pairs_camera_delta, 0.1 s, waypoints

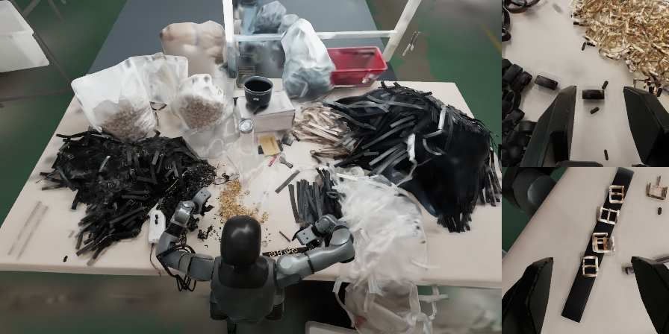R 197 327 1078, -57 67 47, -48 -74 47, 59. L -193 174 1200, 46 3 89, 71 59 -38, 36. Camera 1159, 1 -53 -85

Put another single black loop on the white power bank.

R: position x=+0 y=+0 z=+0 rotation rx=+0.1 ry=+0.0 rz=+0.0 grip=+1 | L: position x=-2 y=+2 z=+8 rotation rx=+0.2 ry=-0.1 rz=+0.4 grip=-1
